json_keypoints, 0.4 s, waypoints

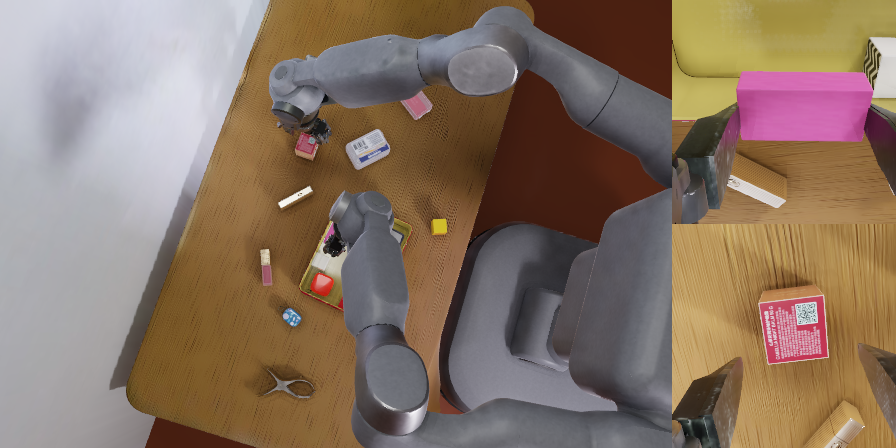R 636 -199 97, 0 0 -100, -100 3 0, 61. L 510 -19 84, 19 -2 -98, 12 99 0, 60. Camera 445 180 1448, 5 -16 -99, -95 -31 0
{"right": {"points": [636.3, -198.8, 217.0, 677.0, -200.0, 97.0, 595.8, -197.5, 97.0]}, "left": {"points": [487.9, -16.3, 201.7, 515.0, 20.3, 83.8, 505.5, -58.8, 83.9]}}

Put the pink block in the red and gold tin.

{"right": {"points": [636.1, -198.7, 217.3, 677.2, -200.1, 97.4, 595.6, -197.4, 97.2]}, "left": {"points": [488.8, -11.1, 190.6, 515.2, 20.4, 72.6, 506.9, -48.2, 72.7]}}
